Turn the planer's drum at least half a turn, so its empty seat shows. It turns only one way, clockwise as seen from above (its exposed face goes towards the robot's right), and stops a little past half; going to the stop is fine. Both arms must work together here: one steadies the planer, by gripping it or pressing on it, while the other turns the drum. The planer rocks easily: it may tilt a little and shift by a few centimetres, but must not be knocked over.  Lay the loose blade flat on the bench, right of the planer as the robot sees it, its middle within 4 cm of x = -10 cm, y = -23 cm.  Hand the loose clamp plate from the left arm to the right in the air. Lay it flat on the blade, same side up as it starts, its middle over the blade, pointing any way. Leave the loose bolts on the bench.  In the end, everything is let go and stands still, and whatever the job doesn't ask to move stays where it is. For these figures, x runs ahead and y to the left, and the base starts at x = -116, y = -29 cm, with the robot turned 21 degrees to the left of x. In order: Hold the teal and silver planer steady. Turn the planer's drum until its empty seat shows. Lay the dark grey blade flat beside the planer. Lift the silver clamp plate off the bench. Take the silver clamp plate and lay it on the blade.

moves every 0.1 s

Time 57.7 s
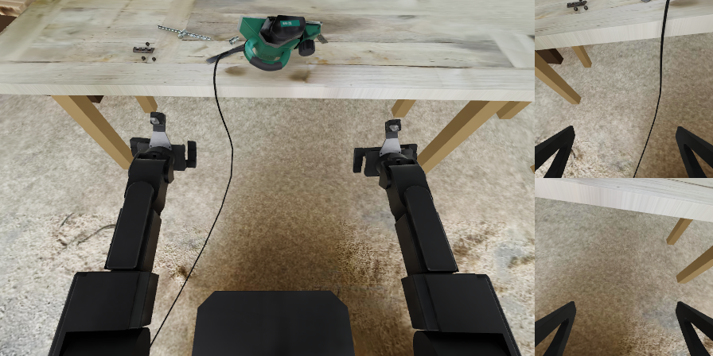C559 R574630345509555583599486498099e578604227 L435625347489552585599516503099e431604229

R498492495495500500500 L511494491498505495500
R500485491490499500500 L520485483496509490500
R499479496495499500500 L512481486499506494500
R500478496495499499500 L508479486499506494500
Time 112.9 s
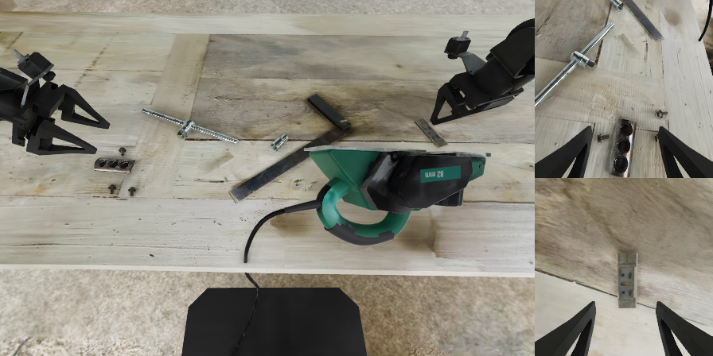C560 R590587340494599514594501533060e633513271 L422580320577564498509485402065e371523259

L493509503504500502500e500493501
L492507501503501501500e500494501
L492507501504502501500e500494502
L491507502504502501500e500494501
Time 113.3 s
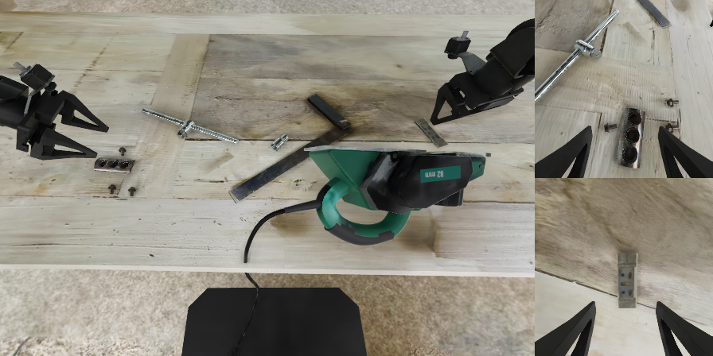C560 R590587340494599514594501533060e633513271 L419584321576565500509490401065e371521260

L490505499503502501500e500494501
L489503500504503501500e499494500
L489502498503503501500e499494500
L490501499503503500500e500494500
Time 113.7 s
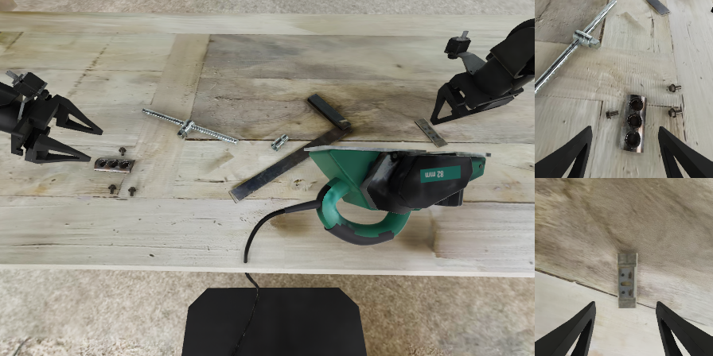C560 R590587340494599514594501533060e633513271 L415587321575566500505495400065e371519261

L490501498503504500500e500495500
L491500497502504500500e500495500
L489500497502504501500e500495500
L491497497502504500500e499495499
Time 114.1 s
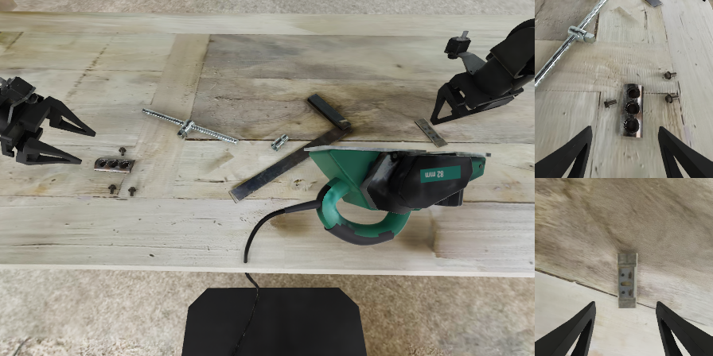C560 R590587340494599514594501533060e633513271 L411587320575566498499498400065e371517261

L491498496502504501500e499496499
L492498497501504500500e499497499
L493498497501504500500e500497500
L496498498e500497500
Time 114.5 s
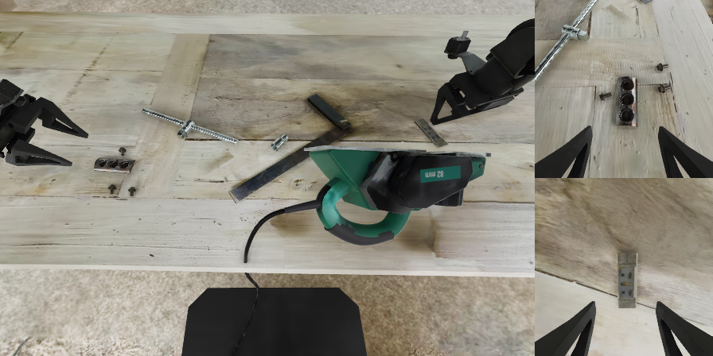C560 R590587340494599514594501533060e633513271 L408587319575565495494499400065e371516261

L495498498500502501500e500497499
L495498498e500498499
L498498499e500499499
Le500499499
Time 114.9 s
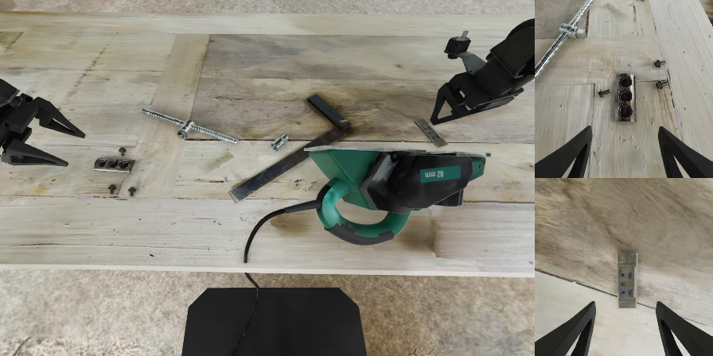C560 R590587340494599514594501533060e633513271 L407587319575566494493499400065e371516261

hold
hold
hold
hold
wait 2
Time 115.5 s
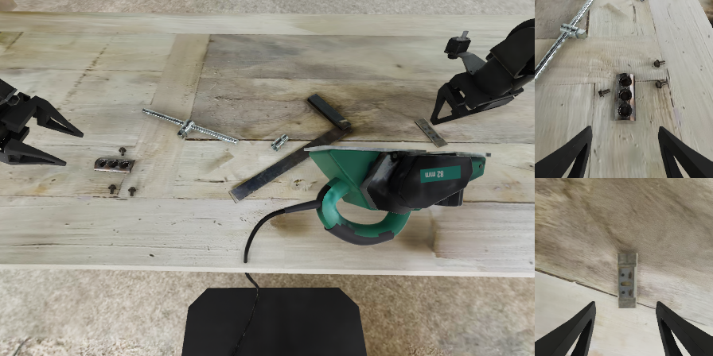C560 R590587340494599514594501533060e633513271 L406586318575566494493500400065e371515261

hold
hold
Re500500501 Le500499501
Re499498502 Le501498502
Re499496502 Le501497502
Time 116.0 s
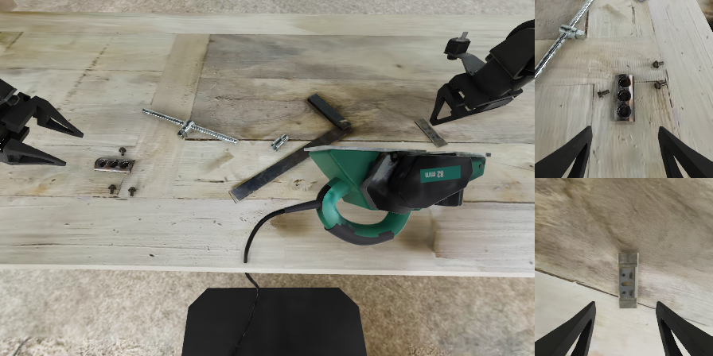C560 R590587339494599514594501533060e633513271 L406586318575566494492499400065e371514261

Re499496502 Le501497502
Re499496502 L499502500e501498502
Re499496502 L500502500e501498502
Re499496503 L500502501e501497502
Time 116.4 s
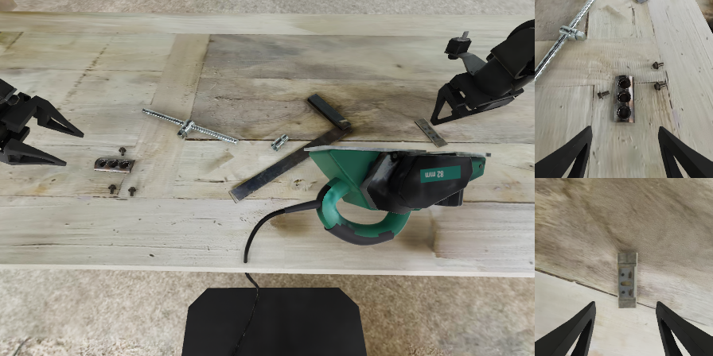C560 R590587340494599514594501533060e633510272 L407586318575566494492499400065e372512262

Re499496503 L499502501e502497503
Re498497503 L500502501e502498503
Re498497503 L500502501e502498503
R498500501e498496504 L500502501e502498503
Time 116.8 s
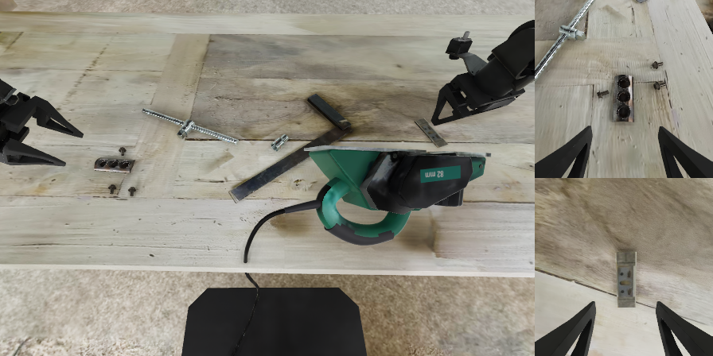C560 R591587339494599514594501533060e632508272 L406586318575566494492499400065e372510263

R498500502e498496504 L500502501e502498503
R498500502e498497504 L500502501e502498503
R497501502e498497505 L500502501e502498504
R497501502e497497505 L501502502e503498504
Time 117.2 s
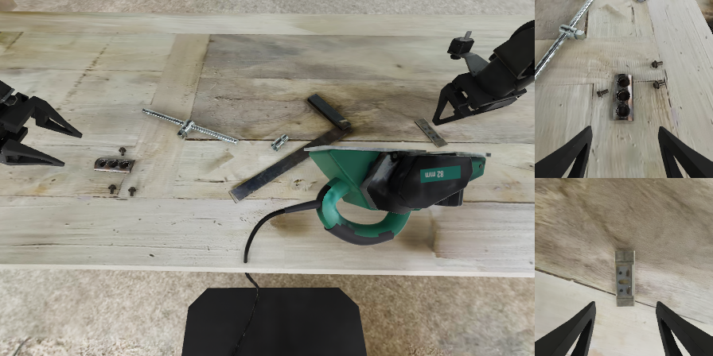C560 R591587339494599514595501532060e632507272 L406586318575566494493499400065e372509263

R497501502e497496505 L502502502e503498505
R497501502e498496505 L501503502e503498505
R497501502e498497505 L501503502e503498505
R497500502e498497505 L502502502e503498504
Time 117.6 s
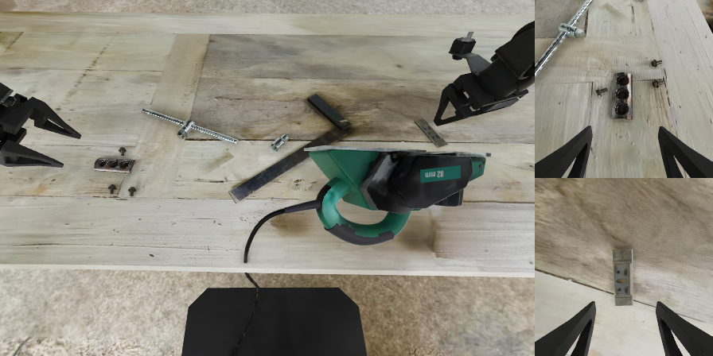C560 R592587339494599514595501532060e632505273 L405586317575566494493499400065e373507264

R497500502e498496505 L502502503e503498505
R497500503e497496506 L502502503e504498505
R497501502e498498505 L503502503e503500505
R496501502e498500505 L504502503e503501504
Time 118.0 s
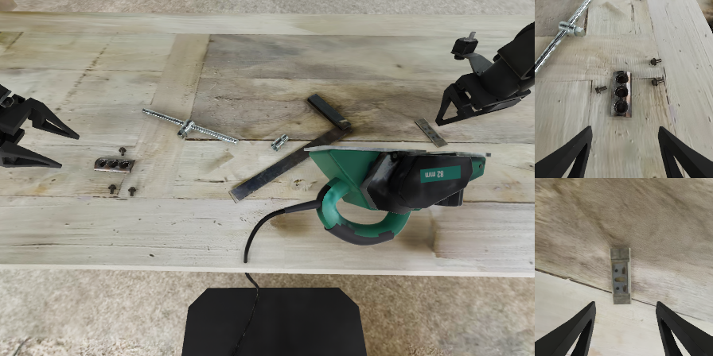C560 R593587339495599514595501531060e631504273 L405586317575566495494499400065e373506264

R495501503e498501505 L505501504e503502504
R495501503e498501505 L505501504e503502504
R495501503e498501505 L504501504e503502504
R495501503e498501505 L504502504e503502504
R495501503e498501505 L504502504e503502504
R495501503e498501505 L504502504e503502504
R495501503e498501505 L504502504e503502504
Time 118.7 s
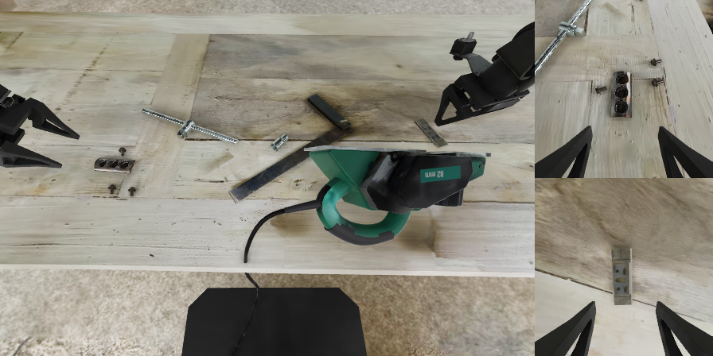C560 R592587339495599514595501532060e631504273 L405586317575566495494499400065e373506264

R496500503e499501504 L504502504e503502504
Re500501502 L504502504e503502504
Re501501501 L503502503e502502503
Re501501501 L501502501e501502501
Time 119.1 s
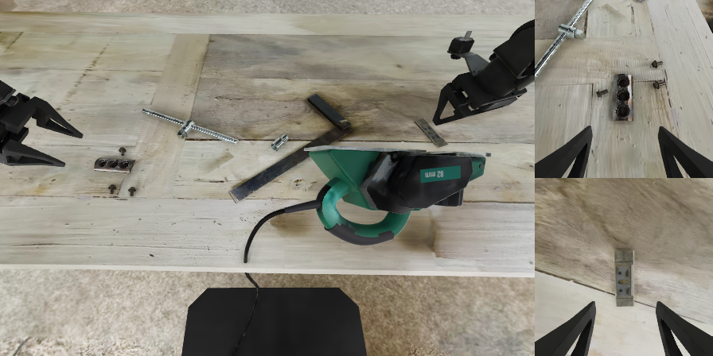C560 R591587339495599514595501532060e631504274 L406586318575566494492499400065e374506265

Re501501501 Le501502500
Re501501501 Le501502500
Re501501501 Le501502500
Re501502501 Le501502500
R500502500e501502501 Le501502500
Re501502501 Le501502500
R500502500e501502501 Le501502500
Re501502501 Le501502500
R501502500e501502501 Le501502500
Re501502501 Le501502500
Re501502501 Le501502500
Re501502501 Le501502500
R500502499
R500502499
hold
R501502500
R501502500
R501502500
R500502499
R500502499
R501502500
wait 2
R500502499
hold
R500502499
R501502500
R501502500
R501502500
hold
R500502499
R500502499
R500502499
hold
R501502500
R501502500
hold
R500513499 L508509500500500500488
R501524499500500499500 L517517500501500500488
R501529496 L520522496500501500493
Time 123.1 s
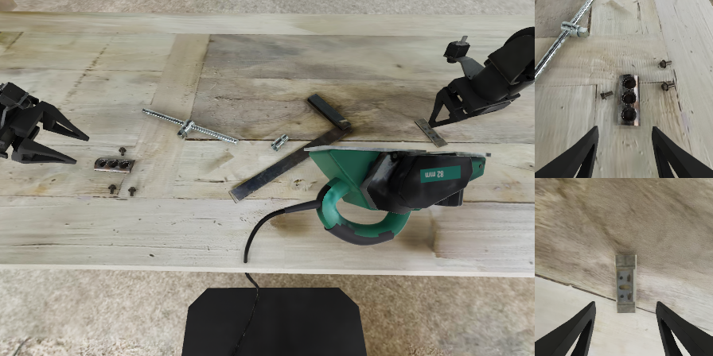C560 R591590339494599515594501533060e630505275 L409589319574567496494500400052e374507266

R501525497 L520520493
R501516500 L515513497
R501515501 L511512498500500499500
R501516501 L508513498
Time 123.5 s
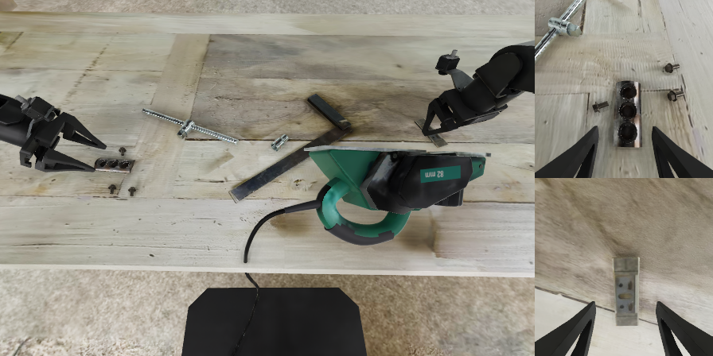C560 R591596339494599515595501532060e629507276 L414595318574567496494501400052e375510268

R501513500 L505511497
R501512500 L504509498
R501511501 L503509500
R500512500 L501510498
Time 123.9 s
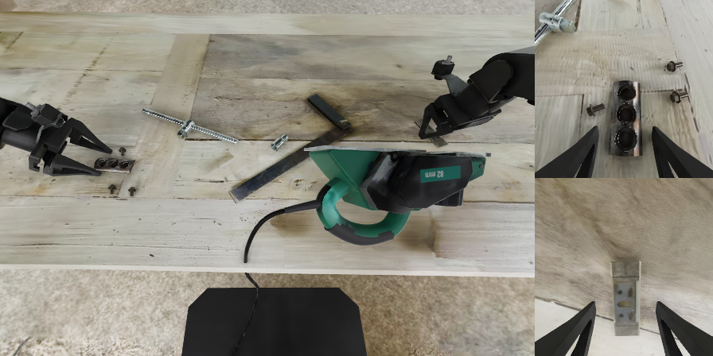C560 R591598340494599514595501532060e629508278 L415597318575566495494500400052e375511269

R500509500 L501510498
R501508500 L500512498
R501507500 L501514498
R501507500 L501514498
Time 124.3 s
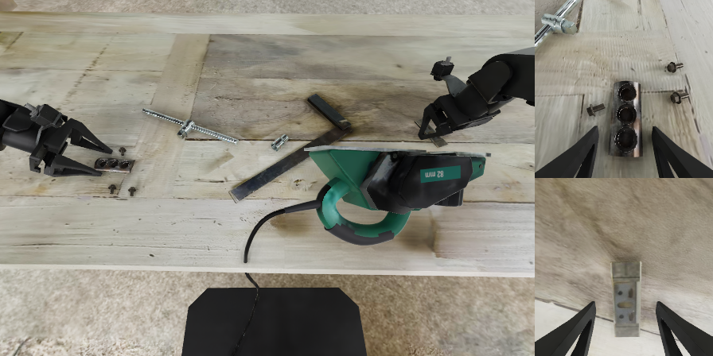C560 R591599340494599514595501532060e629509278 L415597318576565496494501400052e375512269

R501507500 L501513498
R501508500499499499460 L502513498499501502466
R501508500500499499460 L502513498499501502466
R498507498499499500469 L502512499500501502479
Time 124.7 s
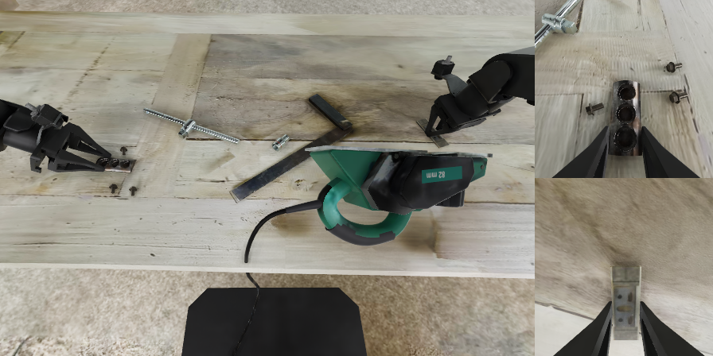C560 R591599341495599515594500533026e629509278 L415597318576564496494500400031e375512269

R498507497498499500489 L501512499500501502488
R499507497499499500489 L501512499499501502488
R499507498499499499489 L501512499499501502488
R499507497 L501512499
R498507497 L501512499
R498507497 L501512499
R498507497 L501512499
R498507497 L501512499
R498507497 L501512499
R498507498 L501512499
R499507498 L501512499
R499495496 L501499499500496502490
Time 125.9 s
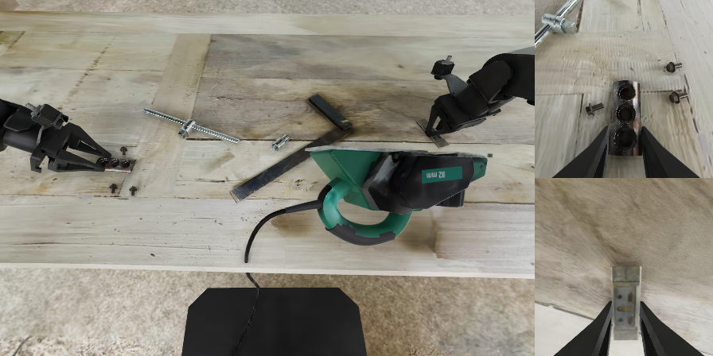C560 R591599341495599515594500533026e629509278 L416597318576564496494500400031e375512269

R499484494 L501487499500490502490
R503477491500501500490 L503476498501490501490
R506474491502503501490 L507465499501490499490
R518484482501509501490 L516465502502494499490
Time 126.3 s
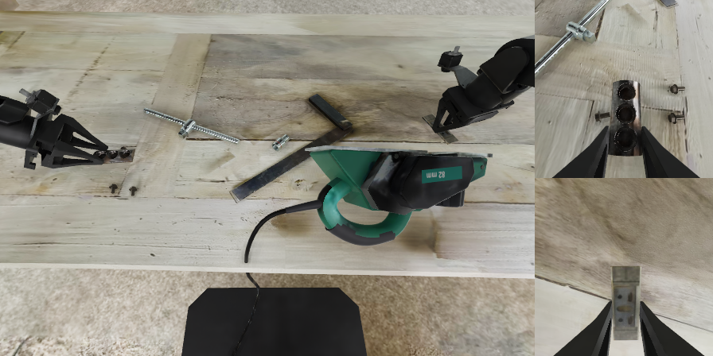C560 R591592338496599513594499533026e630505275 L418591318574567506510498401031e372509262

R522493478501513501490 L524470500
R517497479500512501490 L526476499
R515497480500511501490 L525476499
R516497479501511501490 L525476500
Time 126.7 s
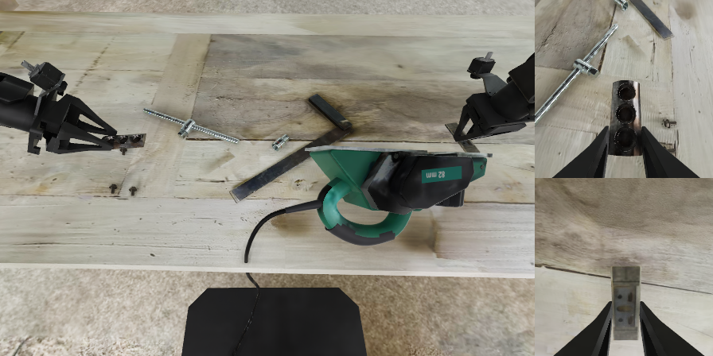C560 R599591329499599513599499514026e635505266 L429579320574566508512499401031e371505260

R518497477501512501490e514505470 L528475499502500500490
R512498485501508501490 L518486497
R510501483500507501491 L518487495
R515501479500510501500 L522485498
